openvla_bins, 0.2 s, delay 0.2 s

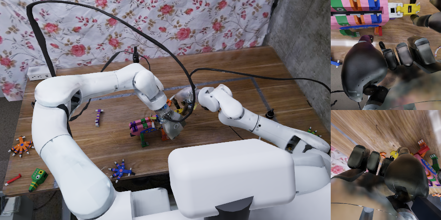R 68 7 1183, -13 66 74, 33 73 -60, 18, tips 3 -157 237, 3 -185 238, 9 -149 145, 31 -152 139, 49 -153 126. L -10 86 1122, -29 13 95, 87 45 20, 20, tips -31 156 224, -30 186 222, -17 158 128, 3 162 122, 21 171 111. Camera 1060, 0 -62 -78

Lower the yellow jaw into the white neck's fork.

129 129 130 126 128 127 0 128 128 128 128 128 128 128 128 128 128 128 128 128 128 128 128 128 128 128 128 128 59 128 128 128 128 128 128 128 128 128 128 128 128 128 128 128
